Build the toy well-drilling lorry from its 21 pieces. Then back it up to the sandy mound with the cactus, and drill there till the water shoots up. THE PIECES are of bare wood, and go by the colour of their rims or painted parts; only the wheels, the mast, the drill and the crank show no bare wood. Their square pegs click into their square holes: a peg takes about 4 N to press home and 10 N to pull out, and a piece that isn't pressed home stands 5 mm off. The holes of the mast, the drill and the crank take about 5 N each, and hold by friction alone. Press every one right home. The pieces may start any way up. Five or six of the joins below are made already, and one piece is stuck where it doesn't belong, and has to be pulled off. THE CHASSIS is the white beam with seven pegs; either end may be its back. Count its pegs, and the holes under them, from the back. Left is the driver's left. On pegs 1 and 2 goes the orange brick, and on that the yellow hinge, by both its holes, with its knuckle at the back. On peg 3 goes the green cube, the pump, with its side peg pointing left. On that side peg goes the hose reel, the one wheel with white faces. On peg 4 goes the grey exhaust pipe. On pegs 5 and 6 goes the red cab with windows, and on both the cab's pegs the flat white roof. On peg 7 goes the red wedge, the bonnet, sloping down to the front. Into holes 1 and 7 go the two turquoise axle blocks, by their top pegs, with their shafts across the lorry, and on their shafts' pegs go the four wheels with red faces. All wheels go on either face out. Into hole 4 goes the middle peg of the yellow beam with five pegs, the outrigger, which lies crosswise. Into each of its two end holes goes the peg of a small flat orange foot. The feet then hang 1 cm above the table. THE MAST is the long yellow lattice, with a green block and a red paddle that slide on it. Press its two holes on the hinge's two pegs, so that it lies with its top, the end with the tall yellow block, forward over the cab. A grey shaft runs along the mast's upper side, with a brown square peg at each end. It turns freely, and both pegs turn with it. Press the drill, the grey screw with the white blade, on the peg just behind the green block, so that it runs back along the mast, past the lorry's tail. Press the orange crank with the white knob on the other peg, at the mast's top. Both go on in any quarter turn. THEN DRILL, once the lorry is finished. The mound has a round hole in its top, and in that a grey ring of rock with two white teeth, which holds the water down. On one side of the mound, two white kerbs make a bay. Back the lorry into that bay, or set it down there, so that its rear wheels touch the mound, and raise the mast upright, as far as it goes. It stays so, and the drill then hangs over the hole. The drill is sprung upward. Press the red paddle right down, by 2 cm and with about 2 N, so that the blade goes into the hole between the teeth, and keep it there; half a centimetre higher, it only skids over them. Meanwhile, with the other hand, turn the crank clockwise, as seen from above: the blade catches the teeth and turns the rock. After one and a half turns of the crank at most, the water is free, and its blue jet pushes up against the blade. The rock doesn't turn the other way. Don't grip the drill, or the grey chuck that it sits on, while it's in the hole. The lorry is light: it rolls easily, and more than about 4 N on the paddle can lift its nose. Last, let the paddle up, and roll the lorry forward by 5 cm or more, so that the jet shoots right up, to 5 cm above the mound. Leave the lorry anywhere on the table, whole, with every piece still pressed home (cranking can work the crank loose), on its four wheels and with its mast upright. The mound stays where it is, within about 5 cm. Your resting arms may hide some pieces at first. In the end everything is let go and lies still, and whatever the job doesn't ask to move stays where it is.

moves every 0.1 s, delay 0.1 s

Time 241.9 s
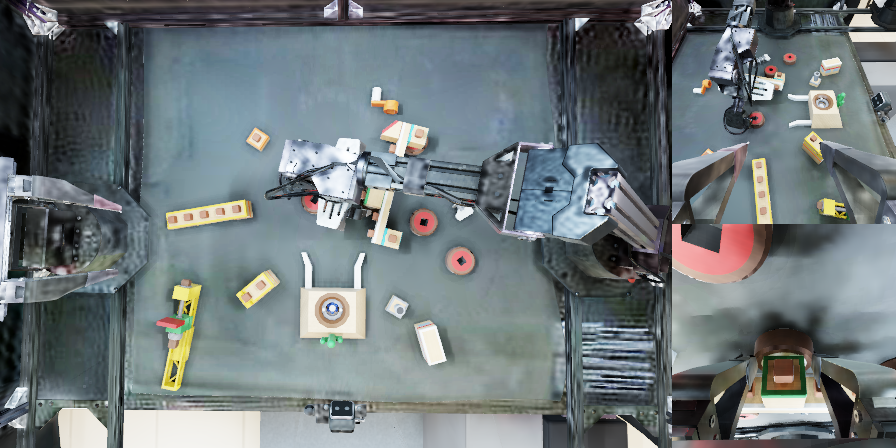C588 R510671269551585487472502404043 L435601249579561496504501600060

R491471501 L505501502
R491449498501499508500 L504501502
R492434494502498515500 L504501502
R498420488504496524500 L504500502
R507418484505495527500 L504501502
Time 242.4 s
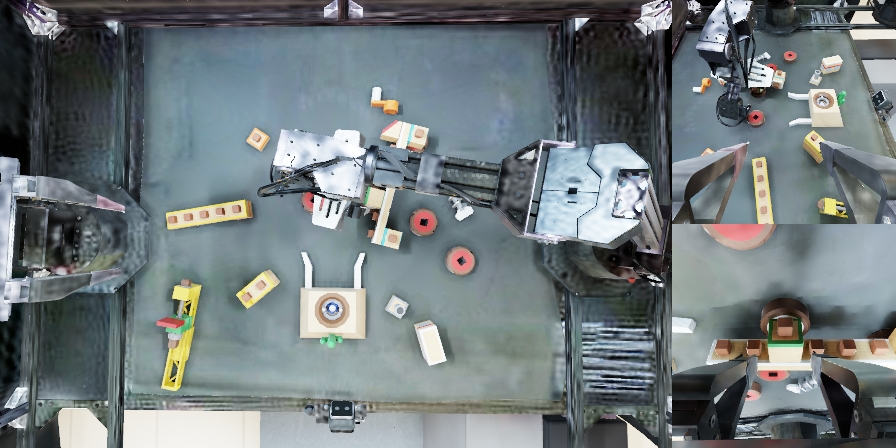C588 R508656268544589489473501404043 L435601249579562496504501600060

R515422481505494529500 L504501502
R521426481505494529500 L504501502
R528434482504495528500 L504501502
R532439483504495528500 L504501502
R536447483504494528500 L503500502
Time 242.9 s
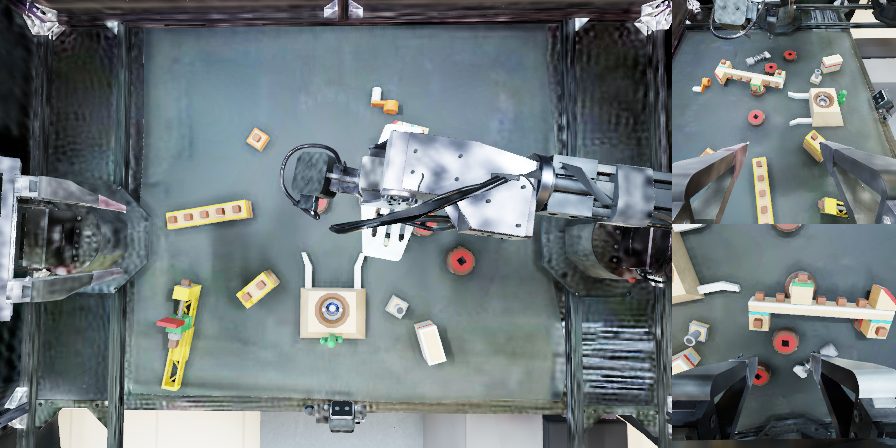C588 R516626260505600498480499402043 L436602249578562497504500600060

R539452483504494528500 L502499501
R542459484504494528500 L501497501
R544465484504494527500 L501497500
R543473485503494527500 L501497499
R544479487503495527500 L501498499
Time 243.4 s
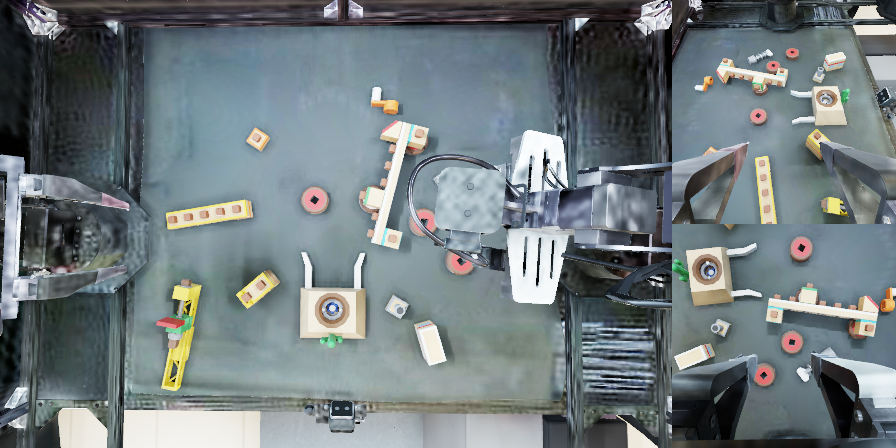C588 R535606253464593502489498401043 L436602250578563498504499600060

R542487489503495526500 L501498499
R540492489502495525500 L501498499
R533498491502495522500 L500498499
R527501493502496519500 L501498499
R519505495501497514500 L501498499
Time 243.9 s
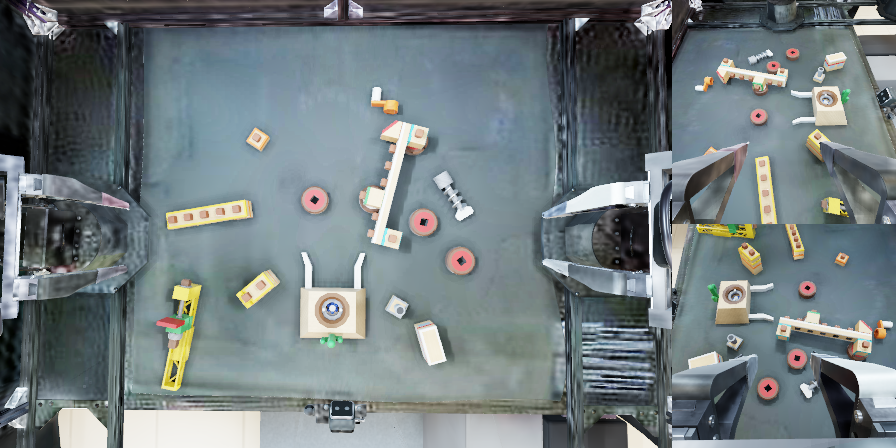C588 R554600249430572502496499400043 L436602250578563498504499600060

R513505496501497510500 L500498499
R505505498501499505500 L500497499
R499505499 L500497499
R496505499 L501498499
R496504500 L500498498
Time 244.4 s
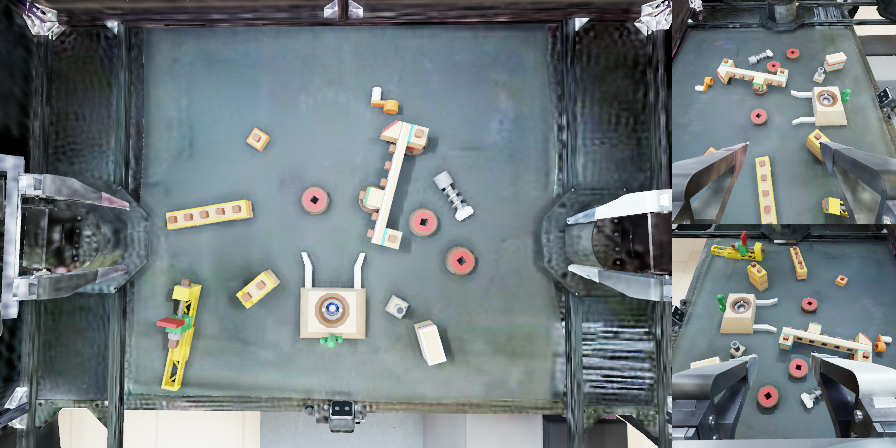C588 R559601247422562501499501400043 L436602250578563498504499600060

R496504500 L500498499
R495503500 L500497499
R495503500 L500498498
R495503500 L501498498
R495503500 L500498499
R495503500 L500498498
R495504500 L500498498
R495503501 L500497498
R495503500 L500497498
R486506493498497500508 L501498498
R476509485496494502508 L500498498
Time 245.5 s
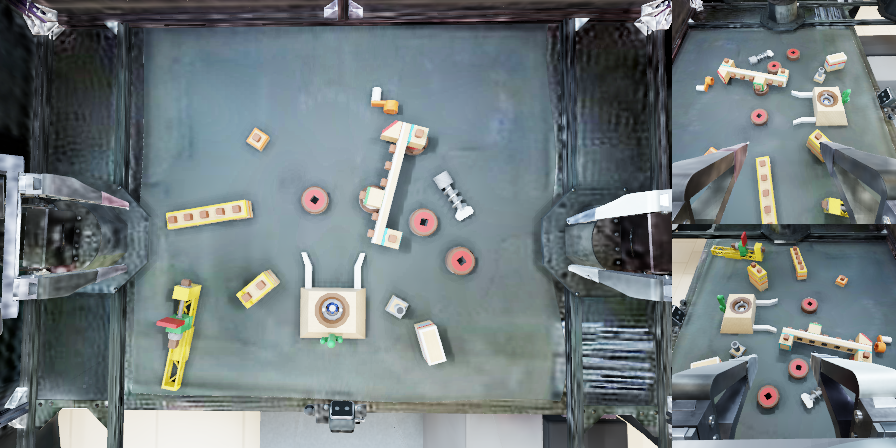C588 R559601247421561501499500400045 L436602250578563498503499600060

R458520474493491503505 L500498498
R444529467491489503500 L500497498
R437539465489492504500 L500498498
R436545469487495504500 L500498498
R441554478489502505500 L501498498
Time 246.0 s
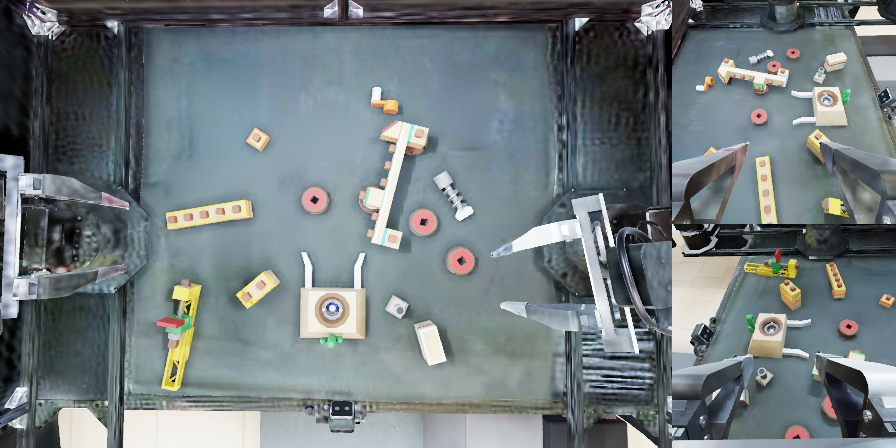C588 R540610236418555484512490401051 L436602250578563498503499600060

R446561489490508504500 L500498499
R458568502495513503500 L500498498
R468573515499518502500 L500498498
R484572528507521500500 L500497498
R495570537511523498500 L500497498
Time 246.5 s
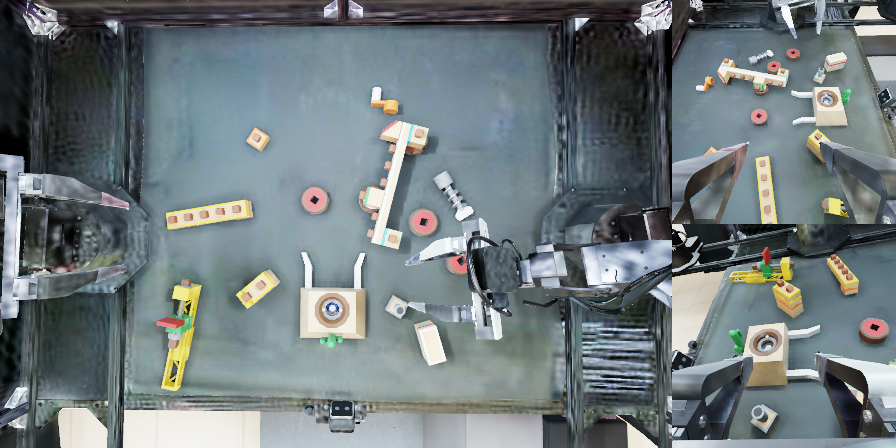C588 R521636235413548492499482402051 L436602250578563498503499600060

R505561540513521497500 L500498498
R510552539514518497500 L500498498
R505538525510511498500 L500498498
R498529513506505498500 L500498499
R497517505503501499500
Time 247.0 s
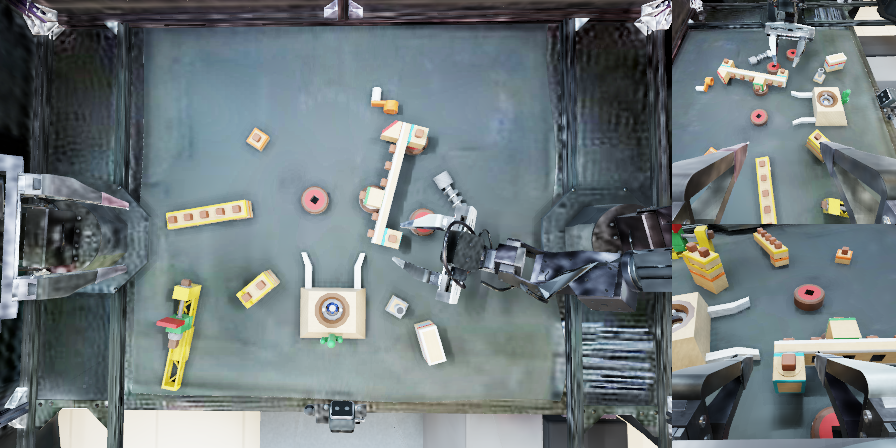C588 R521658248416549522474498404051 L436602250578563498503499600060

R498508502
R498502502
R499502501
R499502502
R499502502
